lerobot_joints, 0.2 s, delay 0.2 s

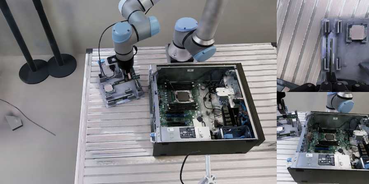R joints 24 -94 118 -113 -89 -172, 301 -329 179, 0 1 -100, -96 -28 0, 2. Camera 1026 -316 1158, -55 3 -83, 6 100 0
{"j1.pos": 24.5, "j2.pos": -93.6, "j3.pos": 118.0, "j4.pos": -112.9, "j5.pos": -89.3, "j6.pos": -172.3, "grip.pos": 3}

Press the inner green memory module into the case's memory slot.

{"j1.pos": 28.4, "j2.pos": -98.9, "j3.pos": 115.7, "j4.pos": -105.6, "j5.pos": -89.2, "j6.pos": -168.3, "grip.pos": 0}
